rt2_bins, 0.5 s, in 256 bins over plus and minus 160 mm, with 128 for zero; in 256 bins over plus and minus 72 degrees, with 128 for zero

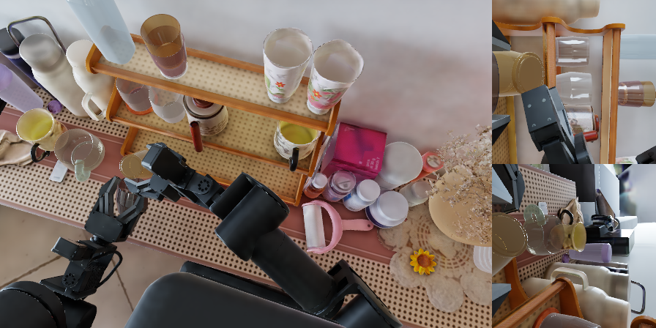R 299 303 157, 14 92 -37, 99 -15 0, 79. L 252 320 119, 99 -10 11, -10 -99 -1, 65. Camera 166 14 814, 30 10 -95, 32 -95 0

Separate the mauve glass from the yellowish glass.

0 130 149 115 128 128 128 67 128 128 128 128 128 128 135
